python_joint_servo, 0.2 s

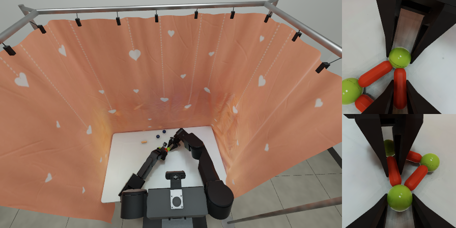R joints -66 -4 99 -19 25 61 -75, 479 27 25, -46 66 -59, 80 60 4, 33. L joints 18 -18 -34 95 30 -3 -61, 439 62 28, 46 -44 -77, -61 -79 7, 17. Camera -117 26 1252, 63 -2 -78, -3 -100 -1
right.servo_j([-1.155, -0.073, 1.730, -0.332, 0.437, 1.059, -1.305])
right.gripper.move(0.033)
left.servo_j([0.310, -0.318, -0.599, 1.662, 0.519, -0.053, -1.057])
left.gripper.move(0.017)

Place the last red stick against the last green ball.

right.servo_j([-1.152, -0.079, 1.733, -0.322, 0.439, 1.055, -1.318])
right.gripper.move(0.023)
left.servo_j([0.305, -0.320, -0.598, 1.657, 0.520, -0.056, -1.048])
left.gripper.move(0.001)
